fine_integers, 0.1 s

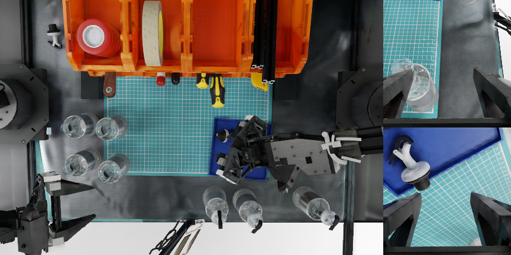R -101 -84 88, -10 33 -94, -84 48 25, 46. L -209 220 188, 4 -82 -57, -100 -3 -3, 56. Camera -1 4 866, -7 0 -100, 1 -100 0
-10146,-8383,8761,-14815,26308,5223,4609,-20935,22002,18840,16656,-16465,8968,5613

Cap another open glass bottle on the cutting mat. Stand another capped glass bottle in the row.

-9737,-8674,8152,-15687,25951,4330,4700,-19867,25364,18333,16602,-16530,9242,5640
